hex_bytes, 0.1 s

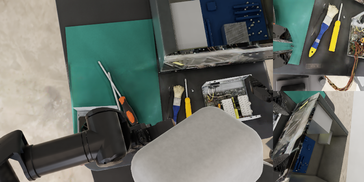R 342 905 229, -45 60 66, 83 2 55, 92. L 55 1127 48, 36 93 12, 32 0 -95, 16. Camera 1157, 0 99 17, 100 0 0

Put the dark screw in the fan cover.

8008008008008008000007FF804813800800800D44
